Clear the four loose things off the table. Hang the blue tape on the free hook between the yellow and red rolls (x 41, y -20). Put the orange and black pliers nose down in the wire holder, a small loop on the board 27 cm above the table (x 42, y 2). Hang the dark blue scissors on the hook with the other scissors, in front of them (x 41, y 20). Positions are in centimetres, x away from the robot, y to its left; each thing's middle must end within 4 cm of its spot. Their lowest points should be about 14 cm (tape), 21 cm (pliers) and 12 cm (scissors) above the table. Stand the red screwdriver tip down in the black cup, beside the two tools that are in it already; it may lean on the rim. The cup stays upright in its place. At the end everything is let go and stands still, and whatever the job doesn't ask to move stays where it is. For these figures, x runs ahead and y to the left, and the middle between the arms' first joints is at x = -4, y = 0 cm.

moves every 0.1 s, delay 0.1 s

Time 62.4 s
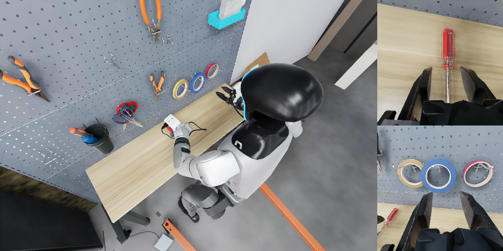C556 R537652406427501568568500573042e601642342 L480696370464584541568493573042e495645307

L504499502
L504499503
L504499503
L504499502
L504499503
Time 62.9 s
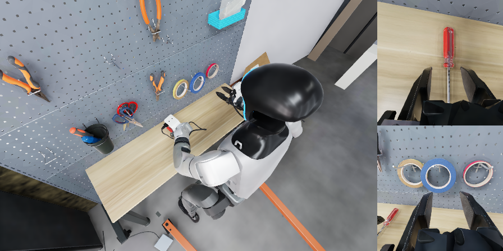C556 R537652406427501568568500573042e601642342 L480696370464584541568494573042e495645308

L504499503
L504499502
L505499502
L505498503
L505499502
L505499502
L504506506502502499500
L502513508503502499500
L501511506
L500510506501501501500
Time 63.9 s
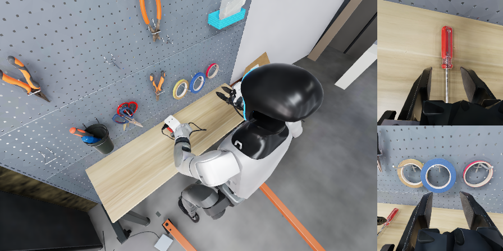C556 R537652406427501568568500573042e601642342 L480699371465583543568491573042e496644309

L502510508502502501500
L500511507
L500508504
L500505504
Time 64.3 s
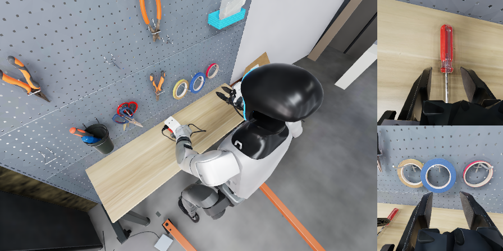C556 R537652406427501568568500573042e601642342 L479702373464582545568490573042e498644312

L501505506
L501506506
L499506504
L499506503
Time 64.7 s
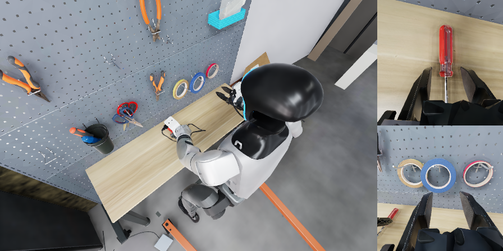C556 R537652406427501568568500573042e601642342 L479704374465582545568489573042e500642315

L500504503
L501503503
L500501502500501501460
L501500501500501501460
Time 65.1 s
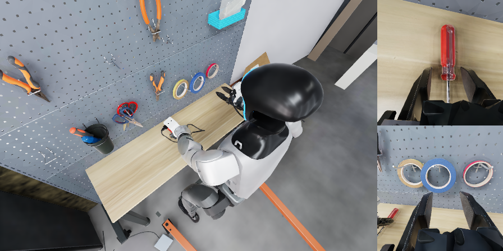C556 R537652406427501568568500573042e601642342 L478705375465582545568489573028e501641318

L502499502500501500473
L503499502500502500479
L503500502499501500479
L504499503500502500479
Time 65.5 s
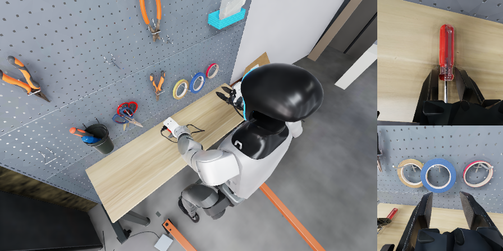C556 R537652406427501568568500573042e601642342 L478705375465582546568489573022e501641318

L503500501
L503499502
L504499502
L503500501
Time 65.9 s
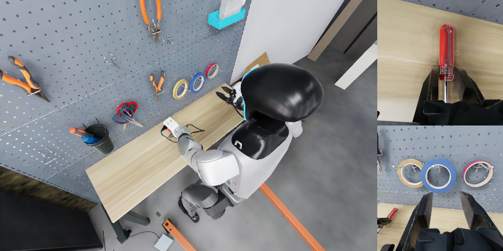C556 R537652406427501568568500573042e601642342 L478705375465581546568488573022e501641318

L503500501
L503500501
L503500501
L503500501
L504500501
L504500501
L504500502
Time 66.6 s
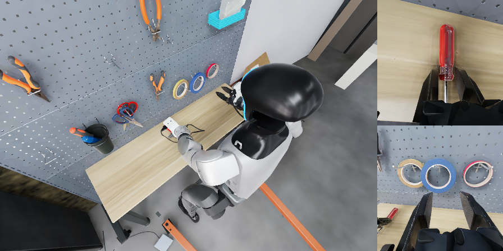C556 R537652406427501568568500573042e601642342 L478705375465581546568488572022e501641318

L503500501
hold
L503499502
L503500501
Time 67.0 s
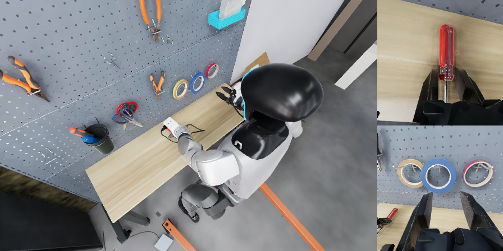C556 R537652406427501568568500573042e601642342 L478705375465581546568488572022e500642316

L503500501
L501498489499504501490
L500496477499506501490
L502494471499508501490
L512493479500511498490
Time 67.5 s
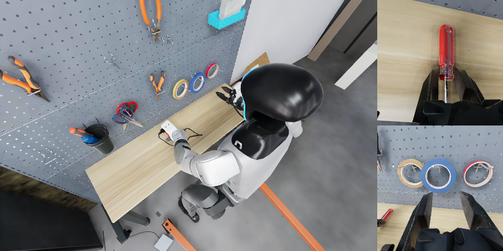C556 R537652406427501568568500573042e601642342 L475705366464581546570491571022e496645307

L510495482501509498490
L508498483501508498490
L506501481500507498490
L504502480500507499490
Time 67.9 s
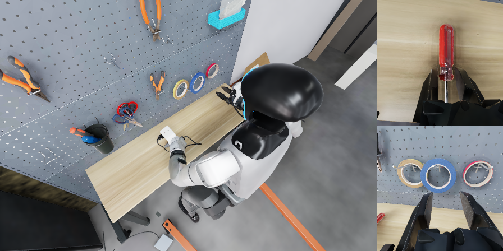C556 R537652406427501568568500573042e601642342 L475705358468581549576491565022e492646296

L507501489500505498515
L507501497500503498515
L506501502500501498512
L504502500
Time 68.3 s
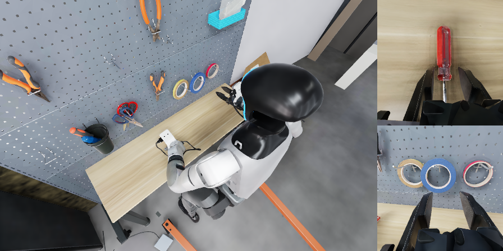C556 R537652406427501568568500573042e601642342 L476705355471581550578489562036e490646292

L504502500
L503502500
L503502499
L499503504496501499500
L495503510492501499500
L491504512489501499500
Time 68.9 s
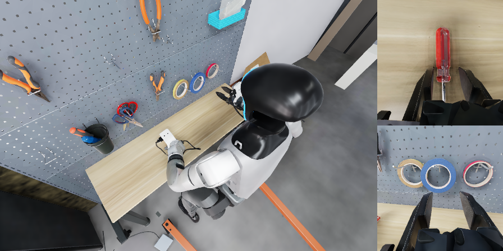C556 R537652406427501568568500573042e601642342 L474704358471582549578491562036e490645296

L492507509487501498500
L492508508486500498500
L492508508487500498500
L494509500490500498465
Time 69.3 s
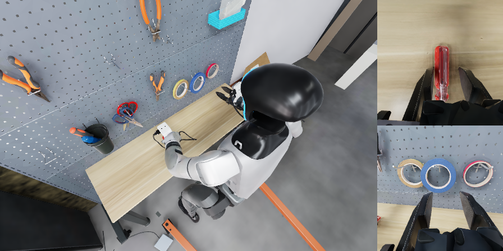C556 R537652406427501568568500573042e601642342 L471704364472588539579497562036e490642307

L495508493493500499465
L499505494496500500479
L501504495496501500479
L502504495497501500479
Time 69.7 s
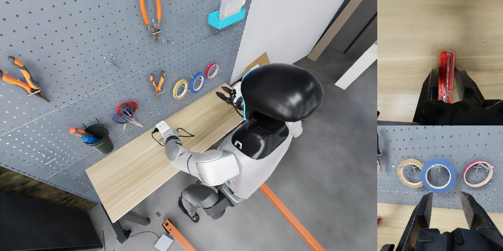C556 R537652406427501568568500573042e601642342 L470705364473589537578498562022e490640310

L502489491498500502490
L502474487499500504490
L501458489506500508490
L497447496512500513490
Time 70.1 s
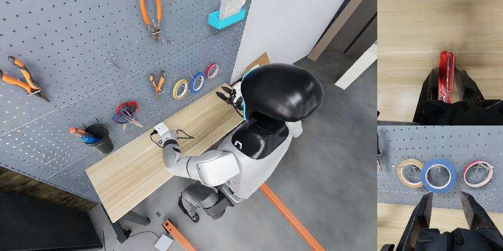C556 R537652406427501568568500573042e601642342 L468699359467588535577504563022e487641302

L494443497515500516490
L491441496515499517490
L488440495516499517490
L486441493516498518490
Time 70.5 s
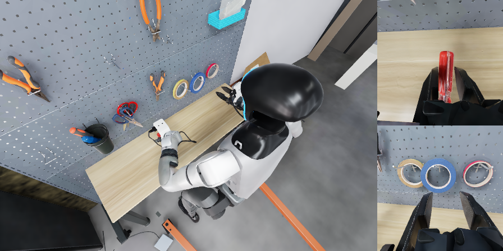C556 R537652406427501568568500573042e601642342 L464681355450573547575510565022e483640289

L485441492516498518490
L484440491516498519490
L480439490515497519490
L480440490515497519490
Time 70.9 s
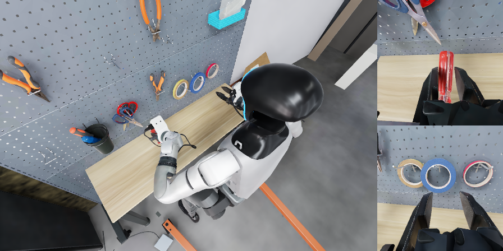C556 R537652406427501568568500573042e601642342 L458662351435550557571515568022e481637280

L479440490515497519490
L478440488515497520490
L476438489515497520490
L476439489515497519490
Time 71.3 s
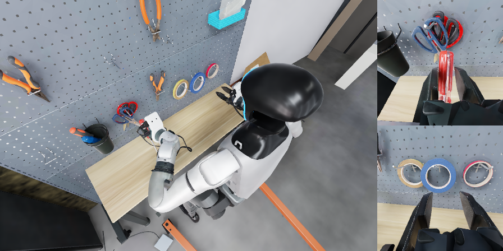C556 R537652406427501568568500573042e601642342 L450640347424521562565519573022e479631274

L475438490515496519490
L474438489516496520490
L472437489515496520490
L470437488515495520490
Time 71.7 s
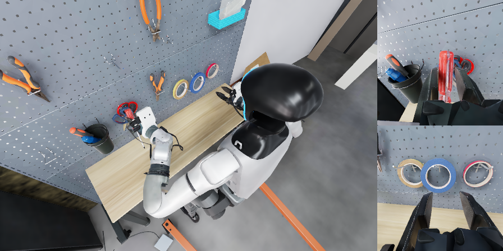C556 R537652406427501568568500573042e601642342 L442620345421493561559520578022e477626271

L468438489515495520490
L468437489515495520490
L464442490513495519490
L462448492512495517490
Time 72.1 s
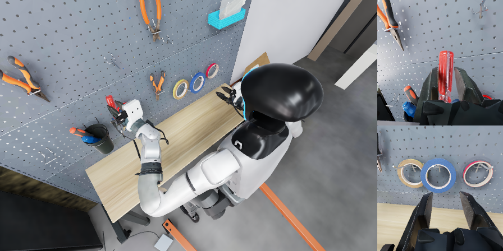C556 R537652406427501568568500573042e601642342 L431600344425465556553519583022e476624274

L466468495508496510490
L472487497503497505490
L478499499
L483499499
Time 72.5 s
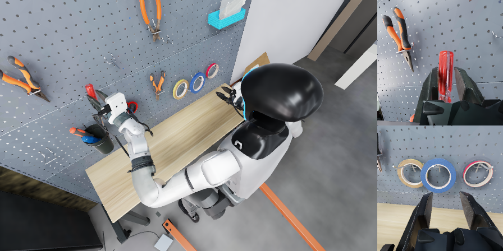C556 R537652406427501568568500573042e601642342 L423595344427458553550519584022e474624278

L486498499
L488498499
L488498499
L488497498
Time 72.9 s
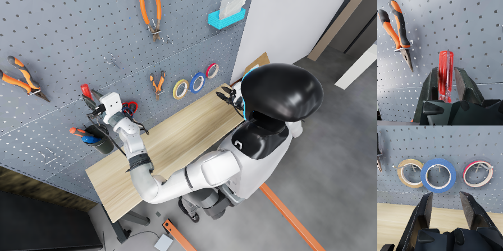C556 R537652406427501568568500573042e601642342 L420595345427458553550519584022e474624280

L488497498
L491497498
L495497498
L497497497
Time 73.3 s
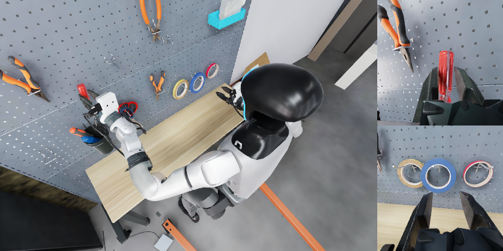C556 R537652406427501568568500573042e601642342 L418595345426458553550519584022e473624282

L497496497
L497496497
L497496497
L497496497
L497496497
L498497497
L498498498
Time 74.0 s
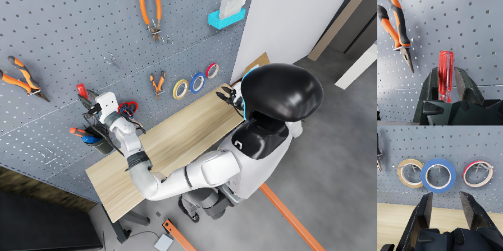C556 R537652406427501568568500573042e601642342 L417595345426458553549519585022e473624282

L499498498
L499498498
L499498499
L499498499
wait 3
L503512495
L506526491
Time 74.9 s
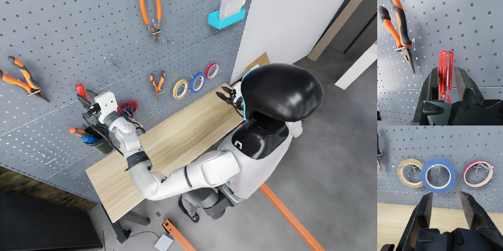C556 R537652406427501568568500573042e601642342 L417597343425458552549519585022e474626281

L507533491
L506529493
L501527493
L498530493
